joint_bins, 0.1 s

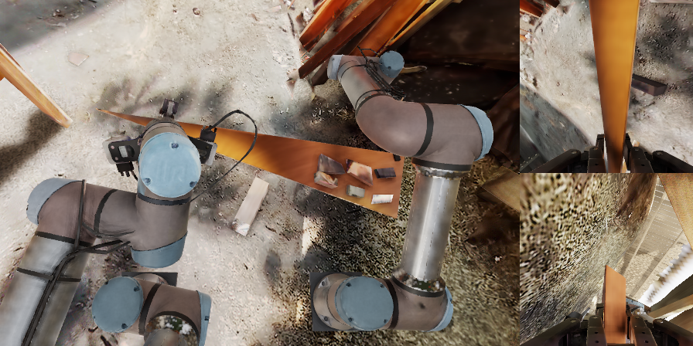R joints -92 -145 -66 -142 78 -113, 432 -484 185, -98 -15 -13, -6 -40 92, 25. L joints -101 -54 -125 -54 114 -81, 356 184 492, 62 30 -72, -78 30 -54, 25. Camera 17 -4 1076, 37 -4 -93, 0 -100 5

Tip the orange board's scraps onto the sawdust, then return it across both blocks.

128 128 128 128 127 127 0 123 127 131 123 132 122 1
